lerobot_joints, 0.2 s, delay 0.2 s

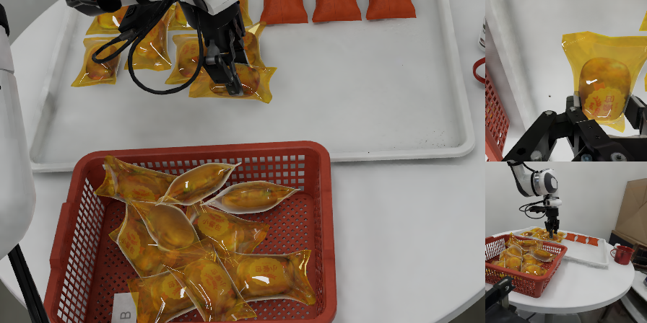R joints 20 53 -17 -90 4 139 97, 675 43 82, -3 -17 -98, 100 1 -3, 48. Camera -97 -209 855, 61 21 -76, 19 -97 -12
{"j1.pos": 20.5, "j2.pos": 53.4, "j3.pos": -16.8, "j4.pos": -90.3, "j5.pos": 3.6, "j6.pos": 138.6, "j7.pos": 96.5, "grip.pos": 55}

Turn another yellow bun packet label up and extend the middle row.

{"j1.pos": 9.7, "j2.pos": 55.7, "j3.pos": -7.9, "j4.pos": -84.0, "j5.pos": -3.9, "j6.pos": 142.2, "j7.pos": 59.7, "grip.pos": 9}
